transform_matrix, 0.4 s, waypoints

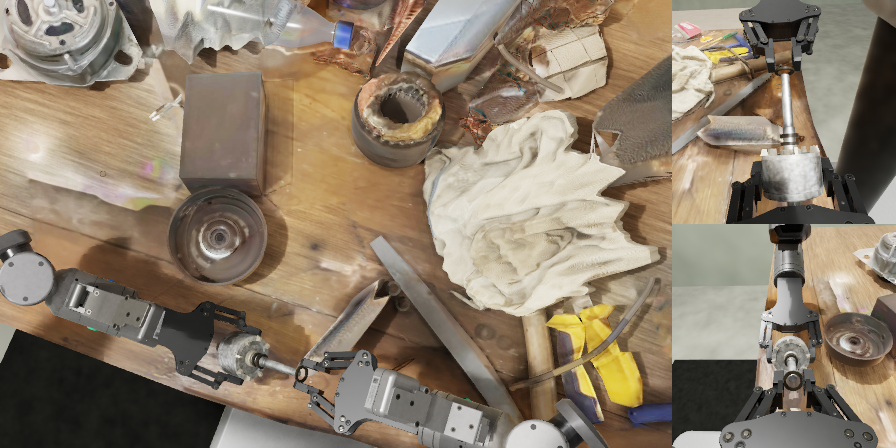R 184 81 171, -5 94 -33, 100 5 0, 18. L 180 166 103, 3 -96 -29, -100 -3 1, 53. Camera 180 46 1026, 20 8 -98, 36 -93 0
right matrix: -0.016 0.999 -0.045 0.184 0.326 0.048 0.944 0.081 0.945 0.000 -0.327 0.171; gripper: 0.018
left matrix: 0.017 -0.999 0.031 0.180 -0.289 -0.035 -0.957 0.166 0.957 0.007 -0.290 0.103; gripper: 0.053

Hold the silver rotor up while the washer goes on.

right matrix: -0.017 0.999 -0.046 0.184 0.329 0.049 0.943 0.086 0.944 0.001 -0.329 0.168; gripper: 0.005
left matrix: 0.017 -0.999 0.031 0.180 -0.289 -0.035 -0.957 0.166 0.957 0.007 -0.289 0.103; gripper: 0.033
